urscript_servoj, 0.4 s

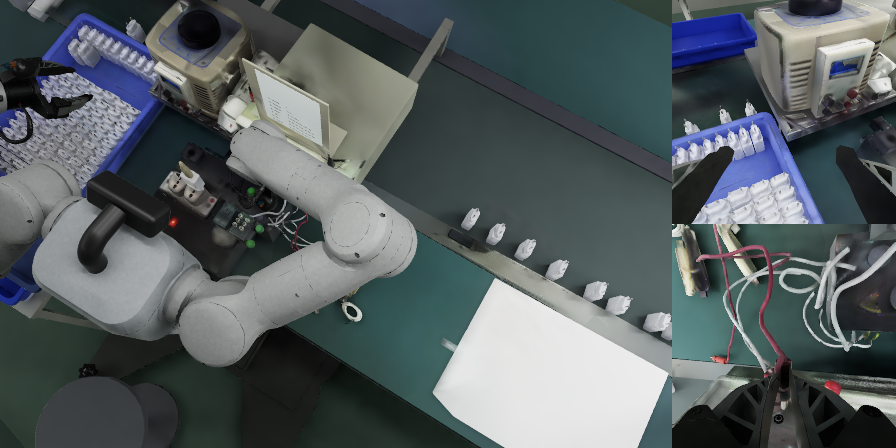R joints -143 58 140 -127 3 -5 69, 313 -129 191, 15 -21 -97, 5 98 -20, 11. L joints 133 -64 -166 -130 -17 49 -80, 257 399 283, 74 -31 -60, -39 -92 -1, 82. Camera 16 -393 1364, 23 13 -96, 51 -86 0
servoj([-2.4915, 1.0160, 2.4365, -2.2180, 0.0492, -0.0808, 1.2127]) # right
rq_move(222) # right
servoj([2.3207, -1.1125, -2.8905, -2.2614, -0.2918, 0.8547, -1.3899]) # left
rq_move(0) # left

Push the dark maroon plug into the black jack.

servoj([-2.4604, 1.1209, 2.4072, -2.1904, 0.1008, -0.0701, 1.2298]) # right
rq_move(255) # right
